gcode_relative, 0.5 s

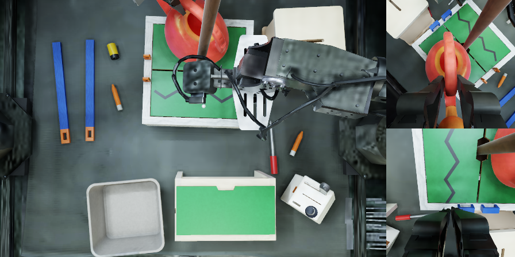R 84 -110 164, 0 0 -100, 100 -2 0, 0. L 223 5 235, -22 -26 -94, -73 68 -2, 16. Camera -2 3 701, 3 -3 -100, 0 -100 3

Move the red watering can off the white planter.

T2 G91 G1 X18.5 Y53.2 Z36.2 A-0.1 B0.0 C4.7 S0.0
